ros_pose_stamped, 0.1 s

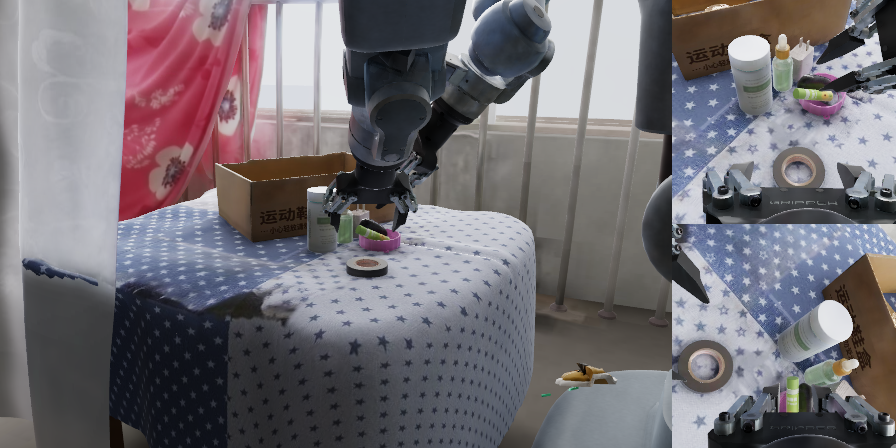R 440 2 97, 62 1 -79, 60 -65 46, 29. L 410 100 75, 39 -55 -73, -81 -58 0, 77. Camera 38 789 298, 50 -82 -27, -85 -52 0
right_pose: {position: {x: 0.4401, y: 0.0022, z: 0.0971}, orientation: {x: 0.860, y: 0.394, z: 0.297, w: 0.133}}
right_gripper: {position: 0.0295}
left_pose: {position: {x: 0.4102, y: 0.1003, z: 0.0746}, orientation: {x: 0.827, y: -0.427, z: 0.324, w: 0.166}}
left_gripper: {position: 0.0774}

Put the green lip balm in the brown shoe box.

right_pose: {position: {x: 0.4398, y: 0.0022, z: 0.0968}, orientation: {x: 0.860, y: 0.393, z: 0.297, w: 0.132}}
right_gripper: {position: 0.0287}
left_pose: {position: {x: 0.4018, y: 0.1003, z: 0.0714}, orientation: {x: 0.828, y: -0.427, z: 0.323, w: 0.167}}
left_gripper: {position: 0.0779}
